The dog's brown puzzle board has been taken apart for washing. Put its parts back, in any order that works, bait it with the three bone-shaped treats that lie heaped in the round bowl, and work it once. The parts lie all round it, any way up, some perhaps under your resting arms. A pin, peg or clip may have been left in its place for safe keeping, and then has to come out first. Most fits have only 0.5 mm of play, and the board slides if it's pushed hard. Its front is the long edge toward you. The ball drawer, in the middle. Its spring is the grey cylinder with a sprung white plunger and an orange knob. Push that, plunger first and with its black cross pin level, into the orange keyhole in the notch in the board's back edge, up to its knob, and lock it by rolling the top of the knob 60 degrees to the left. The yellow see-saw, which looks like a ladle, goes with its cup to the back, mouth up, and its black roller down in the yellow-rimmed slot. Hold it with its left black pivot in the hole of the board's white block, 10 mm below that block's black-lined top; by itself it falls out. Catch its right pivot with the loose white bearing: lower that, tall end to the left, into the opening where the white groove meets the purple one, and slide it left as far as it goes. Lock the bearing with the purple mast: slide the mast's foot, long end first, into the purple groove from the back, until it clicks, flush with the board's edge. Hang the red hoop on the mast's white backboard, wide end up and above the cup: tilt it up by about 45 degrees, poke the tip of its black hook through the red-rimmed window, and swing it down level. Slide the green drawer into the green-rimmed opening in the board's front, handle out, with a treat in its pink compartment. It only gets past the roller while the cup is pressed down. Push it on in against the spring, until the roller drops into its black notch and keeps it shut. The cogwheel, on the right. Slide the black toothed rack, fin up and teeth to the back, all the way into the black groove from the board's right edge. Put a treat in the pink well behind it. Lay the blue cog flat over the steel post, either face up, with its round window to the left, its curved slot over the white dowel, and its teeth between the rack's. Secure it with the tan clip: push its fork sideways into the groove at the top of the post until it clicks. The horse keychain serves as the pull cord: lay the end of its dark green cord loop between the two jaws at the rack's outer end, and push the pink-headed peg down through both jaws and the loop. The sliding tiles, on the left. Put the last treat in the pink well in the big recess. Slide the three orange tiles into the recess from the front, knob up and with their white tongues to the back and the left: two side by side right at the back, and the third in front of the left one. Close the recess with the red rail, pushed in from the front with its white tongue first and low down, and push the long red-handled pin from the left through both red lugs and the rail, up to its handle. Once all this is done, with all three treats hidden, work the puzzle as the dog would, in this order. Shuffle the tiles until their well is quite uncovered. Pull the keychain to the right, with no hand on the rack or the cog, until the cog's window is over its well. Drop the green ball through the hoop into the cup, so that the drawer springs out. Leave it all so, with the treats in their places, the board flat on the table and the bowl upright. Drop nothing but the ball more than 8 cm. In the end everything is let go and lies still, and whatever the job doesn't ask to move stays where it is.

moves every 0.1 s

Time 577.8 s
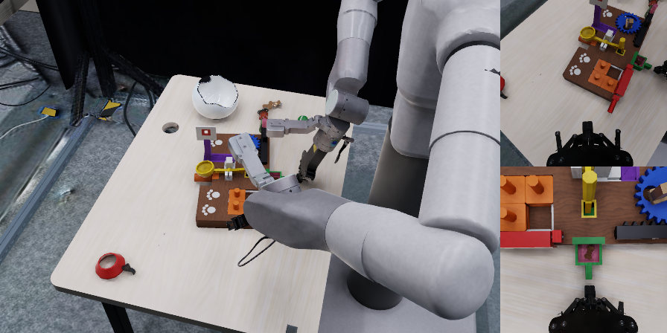C547 R532745470464593501504500600000e570651540 L497712413472582550588501548000e552615325

L500497474497481498500
L501497475497481497500
R501501498 L502497478498484497500
R502501498 L501498481499487498500
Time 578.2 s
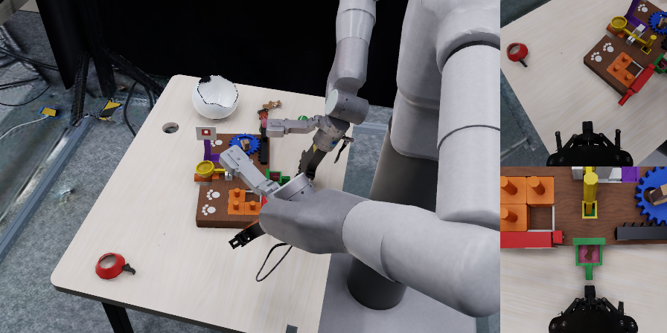C547 R531744469464593501503501600000e569651540 L497712403464585539573500568000e555610323

L500499485499489499500
L500499492499494499500
Re494496499 L501498494500495499500
Re493495499 L499498493500494500500
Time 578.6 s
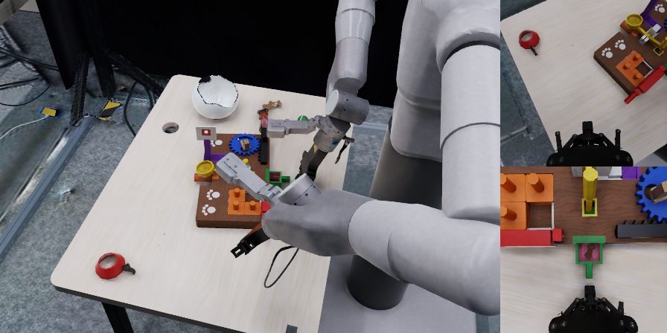C547 R532745469464593501504501600000e568650540 L497712399461586534565500576000e557608323

L499498493499494500500
L501499495499495499500
L500499496500496499500
L499499496500496500500
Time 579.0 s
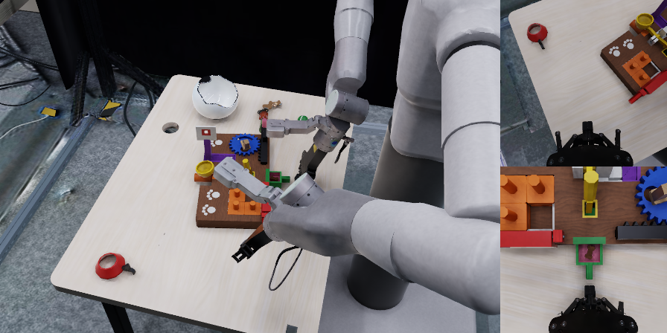C547 R532745469464593501503500600000e567650540 L498712397460587530561500579000e557608323

L499498495500496500500
L501499496500496500500
Re493495499 L500499497
Re493495499
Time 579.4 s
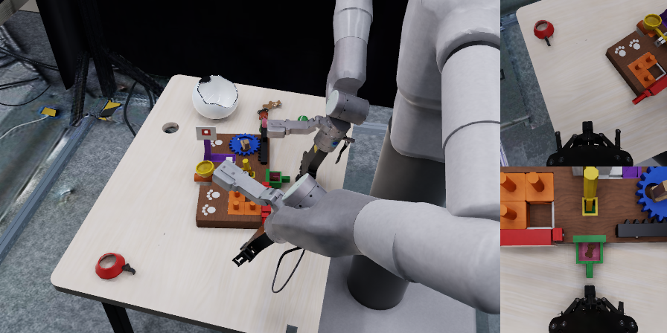C547 R532745469464593501503501600000e566649540 L497712395459587527557501582000e558607322

R497499500
L500498501
L500498501
L499499501
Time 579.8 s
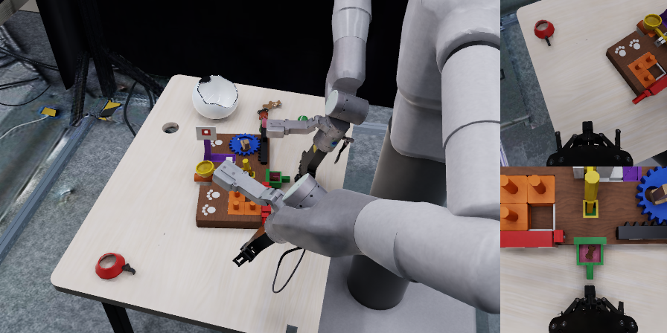C547 R532745469464593501503501600000e565648540 L497711395459587527557501582000e558607322

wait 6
L495501515499505497500
L492503529498510494500
L488500532499510495500
L488501531499510495500
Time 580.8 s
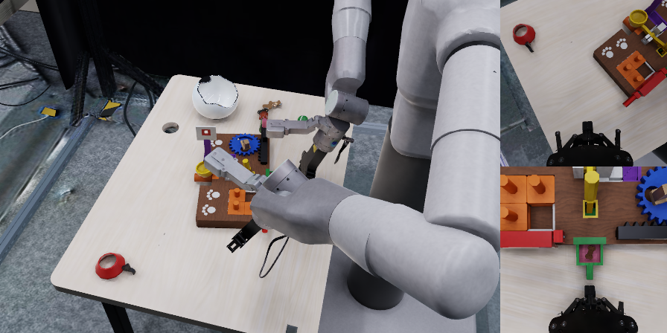C547 R531745469464593501503501600000e565648540 L495713404469591529566498575000e551615326

L488503533498511494500
L488502531499510496500
L487504531499510496500
L488508532498511494500
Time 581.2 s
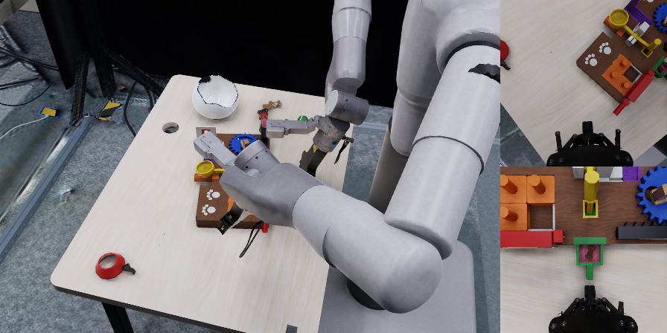C547 R531745469464593501503501600000e565648540 L492715416482593531576494564000e541624333

L488506531499510495500
L489508530498509495500
L490512530497510494500
L490511530498510495500
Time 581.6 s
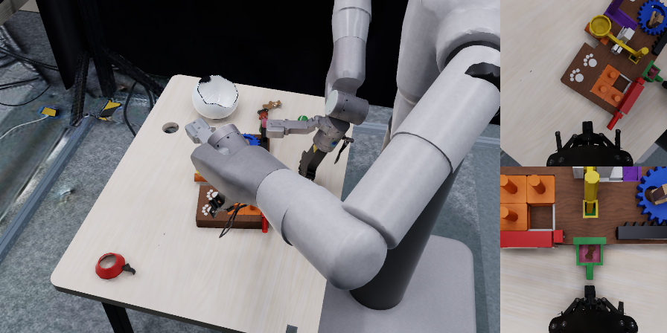C547 R531745469464593501503501600000e565648540 L488719428494595530584488553000e529631345

L489512529498510495500
L489515530498511495500
L489515529498510495500
L489517528497510495500e472493545
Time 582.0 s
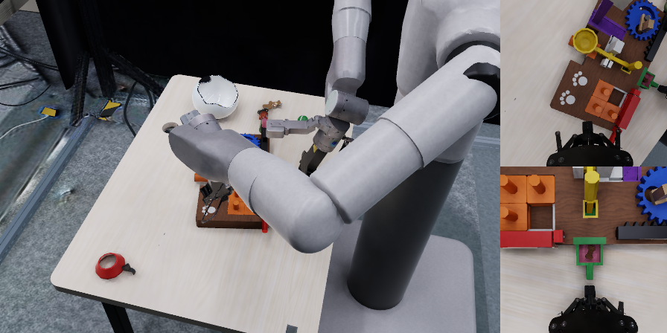C547 R531745469464593501503501600000e565648540 L485725440507596528589482541000e519633360

L489518528497510495500e473492550
L488517525497510496500
L491511515498506498500
L493510512498504498500
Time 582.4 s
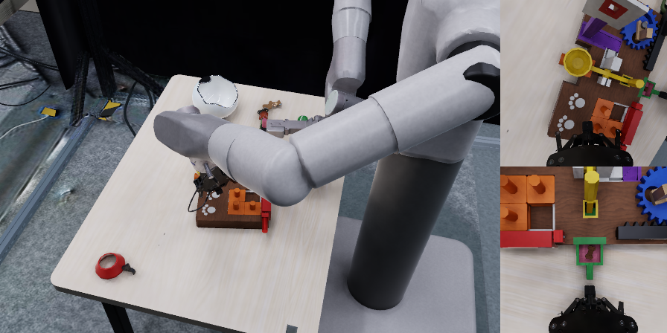C547 R531745469464593501503501600000e565648540 L482730449516596525592477531000e512631376

L495511512498505498500
L495510512498505498500
L496508509498504498500
L495507507499503499500
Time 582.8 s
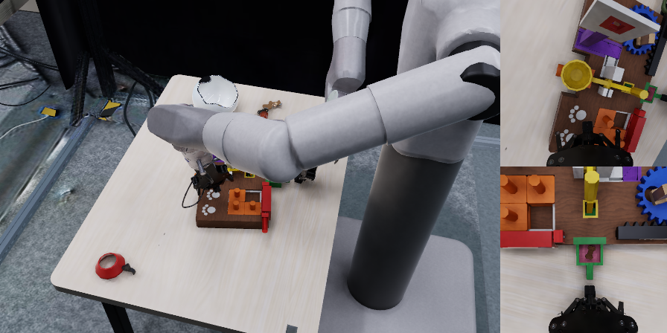C547 R531745469464593501503501600000e565648540 L481733454520595522593474526000e510631387

L496506506
L497505504499502500500
L499505503
L499505504499502499500
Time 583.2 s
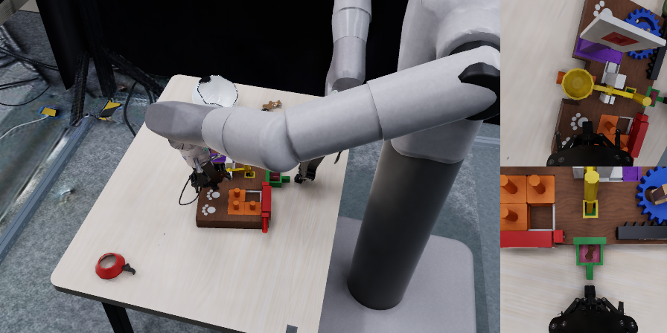C547 R531745469464593501503501600000e565648540 L480735456522595521593473524000e510632392

L498505503499502499500e500500517
L498505503
L498503500
hold
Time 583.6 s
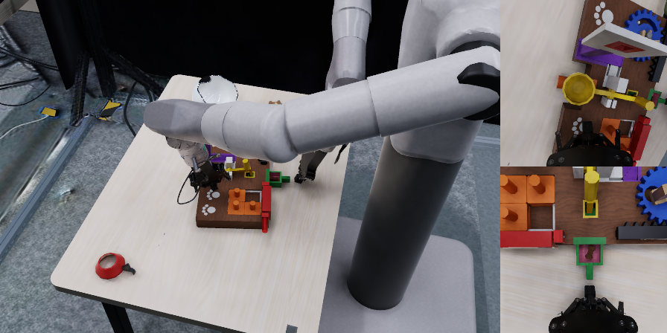C547 R531745469464593501503501600000e565648540 L479736458522595521594473522000e510632396

hold
hold
L501504499
L501506499
L501507499
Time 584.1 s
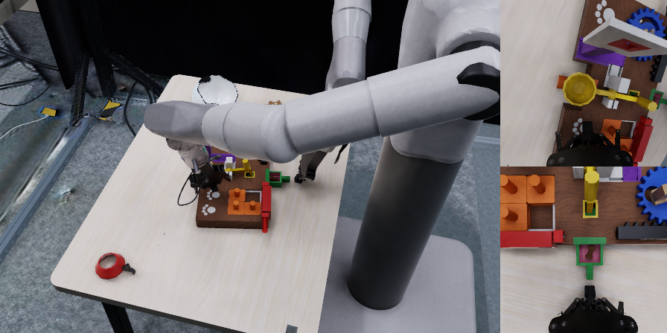C547 R531745469464593501503501600000e565648540 L479737457522595521594473523000e511633396

L500505499
L500504500
L501503500
L501503499
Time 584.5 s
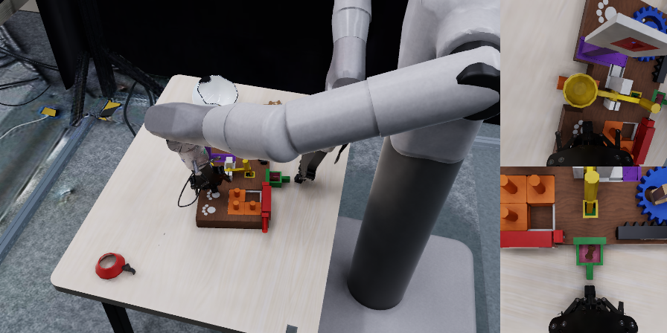C547 R531745469464593501503501600000e565648540 L479739458523595521594473523000e511633397

L500503499
L500504499
L501505499
L501505499
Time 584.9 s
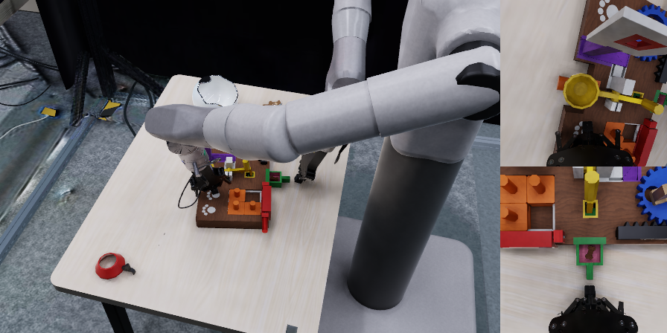C547 R531745469464593501503501600000e565648540 L479740458522595521594473523000e511634398

L500503499
L500502499
L501502499
L501502499
L501502499
L501502499
L501502499
L501502499
L501502499
L501502499
L501502499
L501502499
L501502499
R498500500 L501502499
R496500500 L501502499
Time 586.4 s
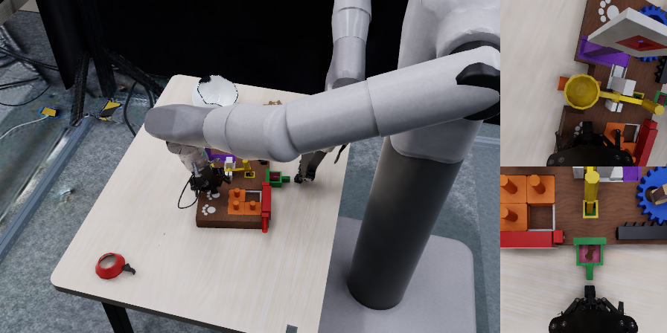C547 R531745469464593501503501600000e565648539 L479740458523595521594473523000e511634398

R493500500 L501502499
R493500500 L501502499
R492500500 L501502499
R492500500 L501502499
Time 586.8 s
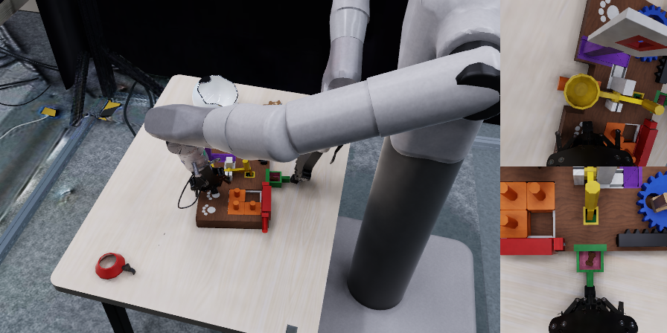C547 R529745469464593501503501600000e564648539 L479740458523595521594473523000e511634398

R491499501 L501502499
R490499501e492494498 L501502499
R488499501e492494498 L501502499
R486499501 L501502499
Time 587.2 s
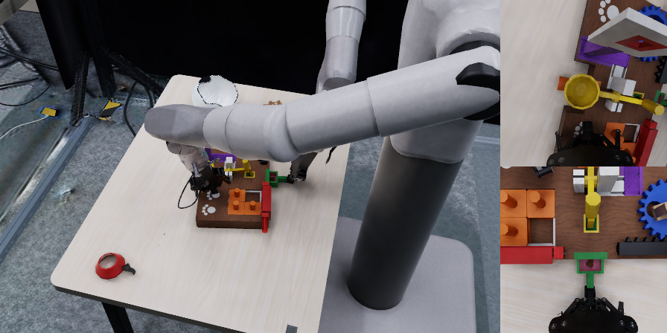C547 R526745469465594500503501600000e562647538 L479740458523595521594473523000e511634398

R488499501 L501502499
R489498501 L501502499
R491498501 L501502499
R491499501 L501502499
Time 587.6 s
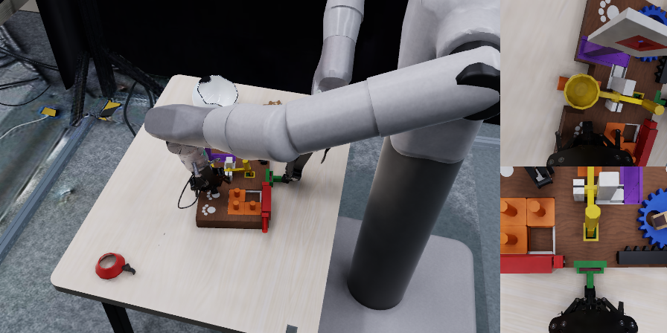C547 R523745469465594501503501600000e561646538 L479740458523595521594473523000e511634398

R492499500 L501502499
R493499500 L501502499
R493499500 L501502499
R492499501e494495499 L501502499
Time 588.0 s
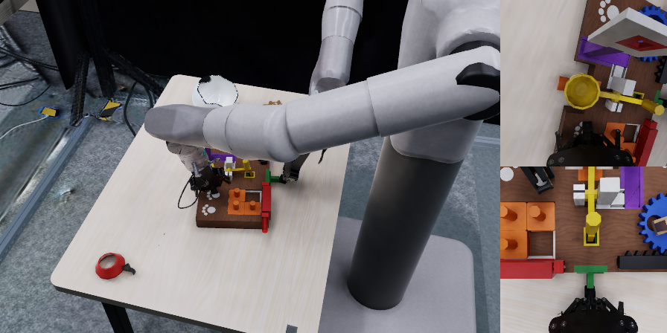C547 R521745469465594501503501600000e561646537 L479740458523595521594473523000e511634398

R493498501e494494499 L501502499
R494498501 L501502499
R496499501 L501502499
R497499501 L501502499
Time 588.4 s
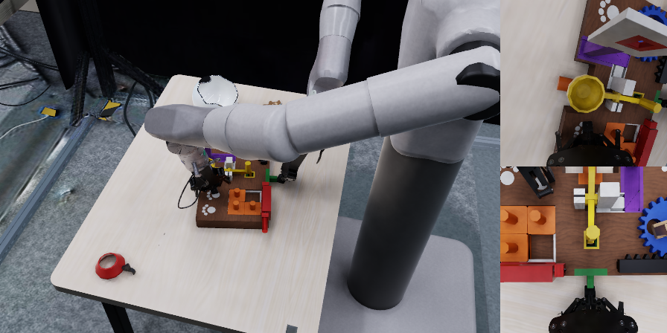C547 R520745469465594500503501600000e559645537 L479740458523595521594473523000e511634398

R498499501 L501502499
R498499501 L501502499
R498499501 L501502499
R498499501 L501502499
R498499501 L501502499
R498499501 L501502499
L501502499
L501502499
L501502499
L501502499
L501502499
R501500500 L501502499
R503500500 L501502499
R504500500 L501502499
R506501500 L501502499
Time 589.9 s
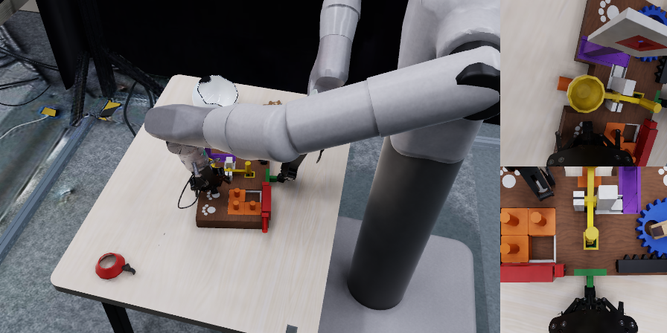C547 R520744469463593501503501600000e559645537 L479740458523595521594473523000e511634398

R508502500 L501502499
R509502500 L501502499
R509502499 L501502499
R509503499 L501502499
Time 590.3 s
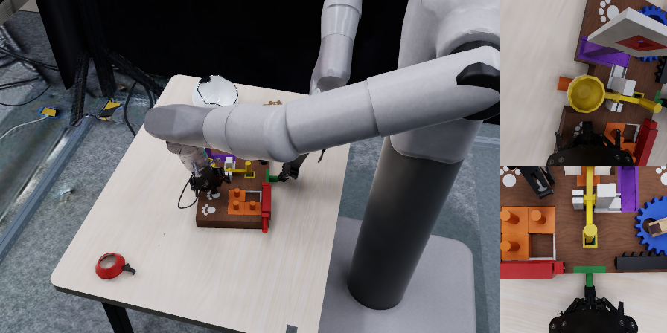C547 R521744470463593501503501600000e560645538 L479740458523595521594473523000e511634398

R509503499 L501502499
R508503499e498498500 L501502499
R506503499 L501502499
R504502498 L501502499
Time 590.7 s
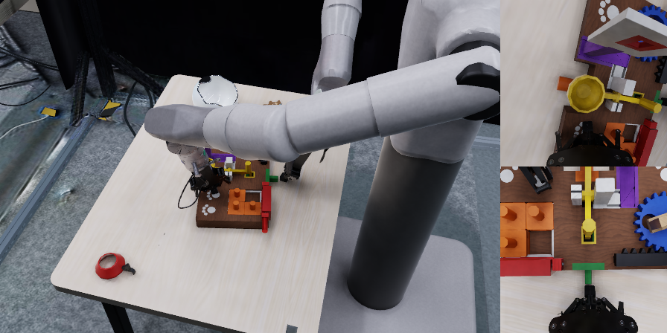C547 R522744470463593501504500600000e559644538 L479740458523595521594473523000e511634398

R504501498 L501502499
R505502498 L501502499
R505502498 L501502499
R505502498 L501502499
R505502498 L501502499
R505502498 L501502499
R504502498 L501502499
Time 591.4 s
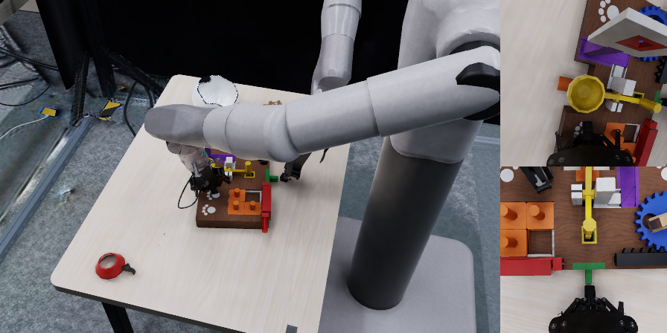C547 R522744470463593501503500600000e559644537 L479740458523595521594473523000e511634398

R503501498 L501502499
R503501499 L501502499
R503501499 L501502499
R502501500 L501502499
R502501500 L501502499
R502501500 L501502499
R502501500 L501502499
R502501500 L501502499
R502501500 L501502499
L501502499
L501502499
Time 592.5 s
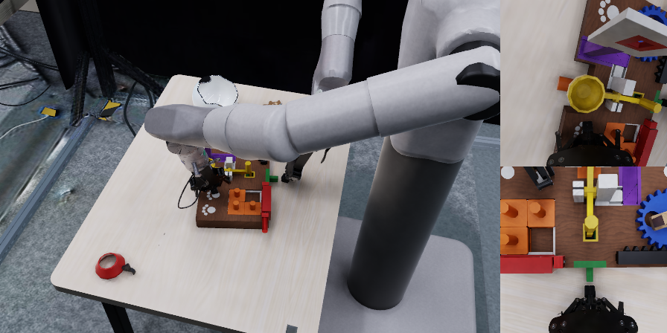C547 R523744470464593501503501600000e559644537 L479740458523595521594473523000e511634398

L501502499
L501502499
R504495500 L501497499
R507489500 L501492499
R506479500 L496480494500498501514
R504472501 L489471491500495502506
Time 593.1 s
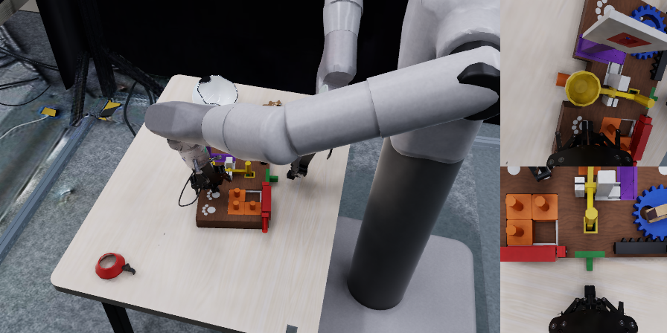C547 R527739469465594501503500600000e559643539 L479735456522596520593474524005e510632393

R499480500 L481475482500489504506
R496492501 L477484477501485505500
R497498502 L484492480501489504500
R497498501e493492499 L485494480501489504506
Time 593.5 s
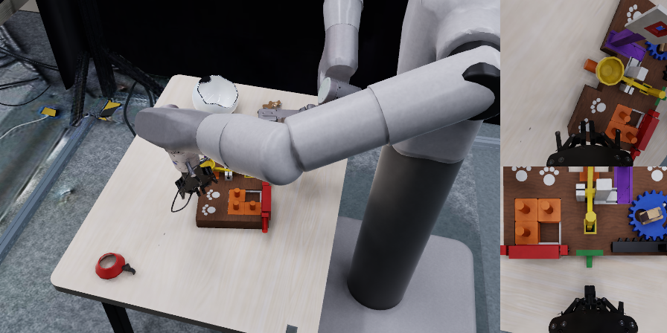C547 R527736469465594500503501600000e559641540 L471730448511597523590480540006e510629382

R497498501e491491498 L482493477501486504506
R495498500 L485494479500489503500
R496498499 L485495480500489504505
R498499499 L481495478501486505505
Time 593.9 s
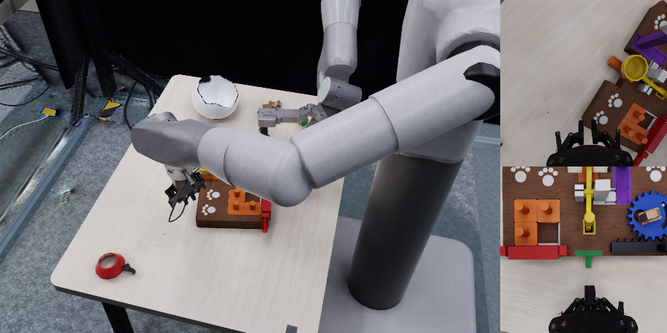C547 R527736469464593501503501600000e557639540 L464728440501597524582486555013e512630373

R498499500 L485497479500489503500
R498499500e492492497 L485498479500489503506
R497499500e491491497 L481498477501486505505
R495497500 L485500479500489504500e505498486
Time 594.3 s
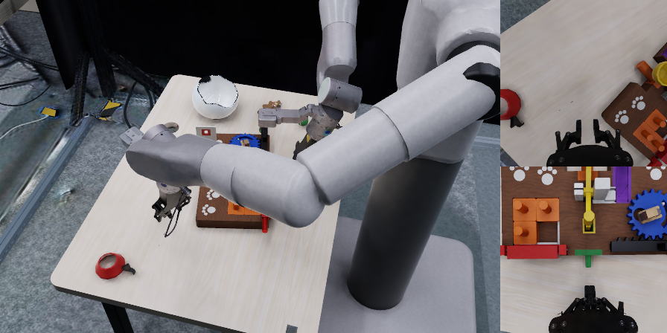C547 R527736470465594501503501600000e555638539 L457727431491597524572490568020e515632367

R496498500 L486501480500489504500e504497489
R498499499 L480501476500486505500
R498499499 L483501478500489504500
R498499500e493492497 L484504479500489504500
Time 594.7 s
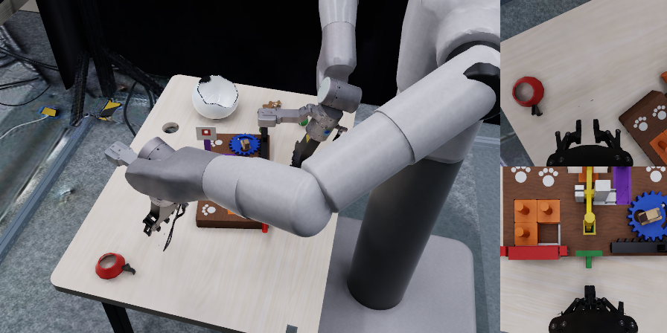C547 R527736469465594501503501600000e555637539 L450728423481596522561494579020e517632363

R498499500e492491496 L480505476501486505500
R496497500 L485505477500489503500
R496498499 L486506479500489503500
R498499499 L483506480501488504500
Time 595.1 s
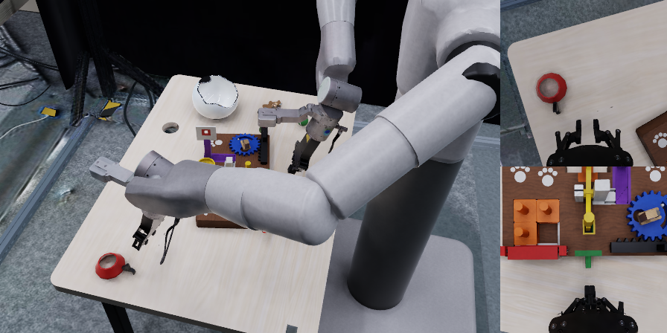C547 R527736469464593501503501600000e553635538 L443730415472594518547497588020e519634361

R498499499 L484507478500489504500
R498499500e494493497 L491504486500493502500
R498499500e493492496 L493503491500495502500
R496498500 L492503490500494502500
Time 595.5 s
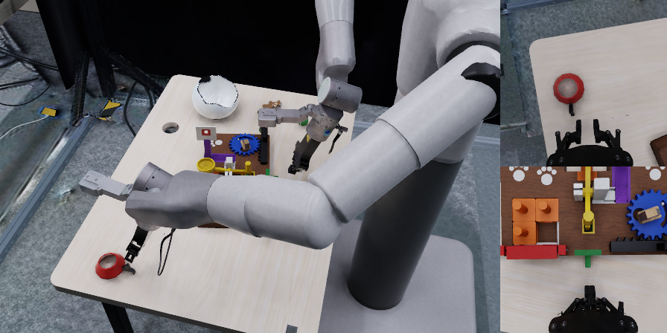C547 R527736470465593501503500600000e552634537 L439732409467593515538499592020e520636361

R496498499 L492503490500494502500
R497498499 L493502492500495502500
R498498499 L495502494500496501500
R498499499e494493497 L496502495
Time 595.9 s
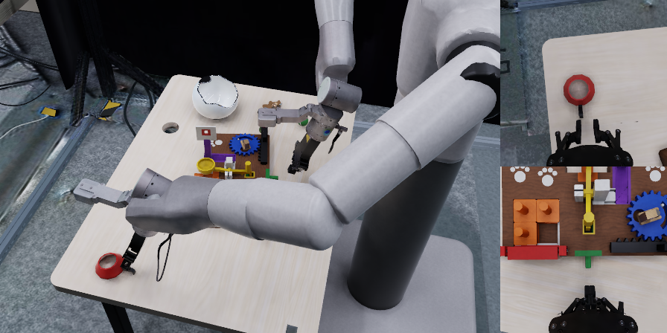C547 R527736470465594501503501600000e551634537 L436733406464593512532500595020e520637361

R498499499e493492496 L496501496501498501500
R496498499 L496501496501497501500
R496498500 L497501495
R497498500 L496501495500498501500
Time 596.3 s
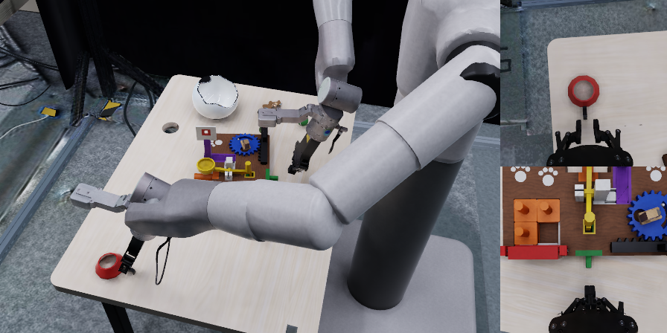C547 R527736469464593501503501600000e550632536 L435733404463592512530499596020e520637361

R497499500 L497500498
R498499500
R498499500e496495498
R498499500e496495498
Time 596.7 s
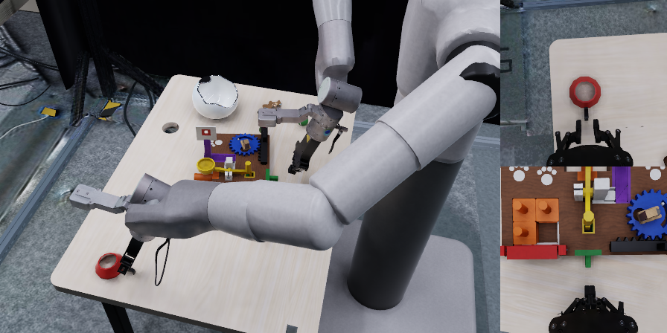C547 R527736470465594501503501600000e549632536 L435733404462592512529499596020e520638361

R496498499
R497498499
R498499499
R498499500
R498499500
R498499500
R497499500
R497499500
R498499500
R498499500
R498499500
R498499500
R498499500 L497509501
L494516501
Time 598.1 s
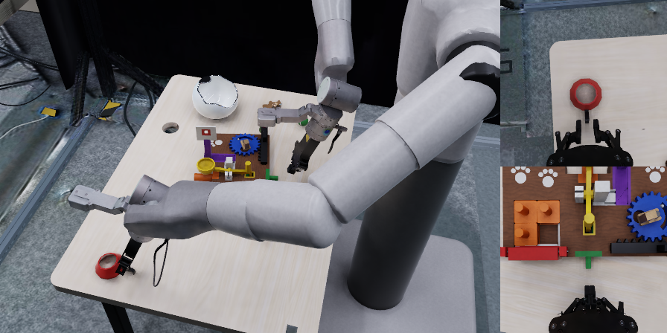C547 R526736469464593501503501600000e549631536 L433735404462592512529499596020e520638363

L496518501
L497514501
L499508501
L499507501
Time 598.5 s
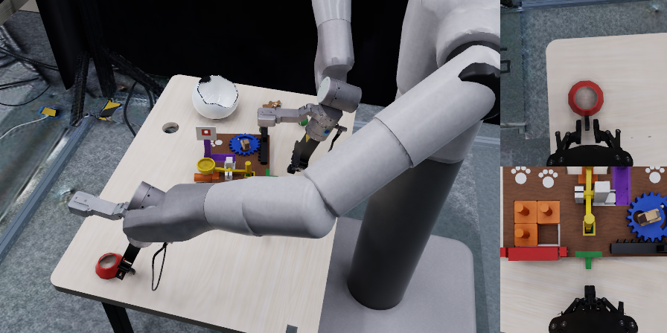C547 R526736469464593501503501600000e549631535 L432740404462592512529499596020e519640367

L499508500
L499508500
L499507500
L499506501
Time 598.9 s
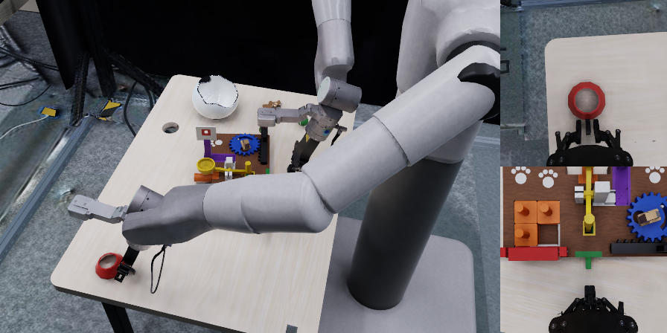C547 R526736469464593501503501600000e549631535 L431742404462592512529500596020e518641370

L499506501
L499506501
L500504500500500500480
L501502500500500500480
